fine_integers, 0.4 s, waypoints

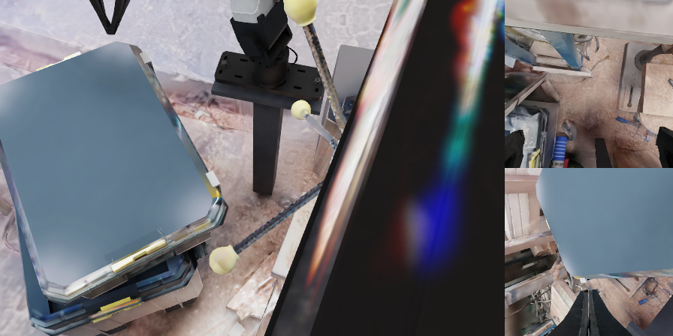R 37 -501 601, 73 15 -67, -66 -11 -75, 0. L 278 273 782, 47 1 -88, -2 -100 -2, 90. Camera 516 -141 1128, -45 -11 -89, -23 97 0
3738,-50089,60071,-18362,15445,-6723,0,27799,27345,78199,-30346,371,-7600,8960

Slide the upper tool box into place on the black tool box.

-3960,-57503,53997,-11532,18024,-7700,0,27798,27345,78200,-30346,371,-7600,8960
